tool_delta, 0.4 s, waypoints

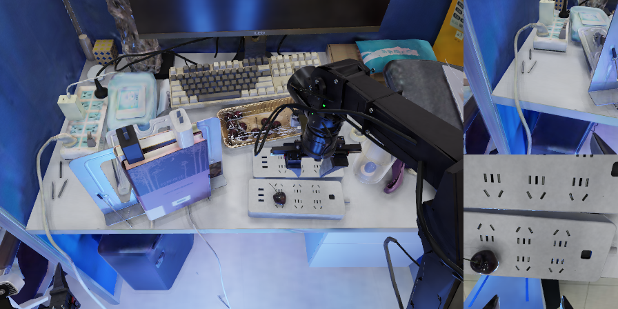R 152 602 371, 0 100 -3, 100 0 2, 44. L -350 601 165, -20 27 94, 98 -1 21, 88. Camera 718, -1 82 57, 100 1 0

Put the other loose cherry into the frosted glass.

R480447537500501502501 L500500500
